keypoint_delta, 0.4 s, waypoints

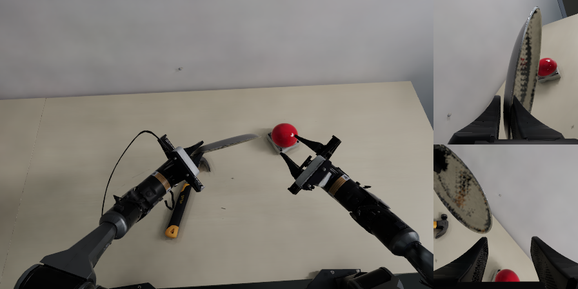R 183 675 362, -59 20 78, 60 -54 59, 48. L -45 706 379, 62 20 76, 56 56 -61, 9. Camera 956, 0 88 48, 100 0 0

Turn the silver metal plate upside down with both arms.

R550496441538545517612590506 L572554461507510487535507470
